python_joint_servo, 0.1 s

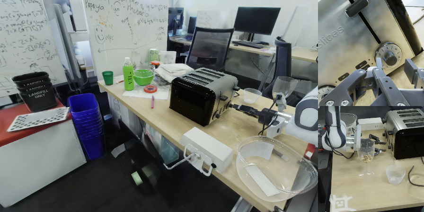R joints -37 41 -2 -142 143 96 33, 515 -218 53, 99 -2 -15, -11 -82 -56, 39. Camera 263 514 468, 65 -54 -54, -63 -78 3
arm.servo_j([-0.639, 0.717, -0.032, -2.473, 2.503, 1.681, 0.578])
arm.gripper.move(0.039)

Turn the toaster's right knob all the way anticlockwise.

arm.servo_j([-0.643, 0.718, -0.029, -2.468, 2.495, 1.690, 0.579])
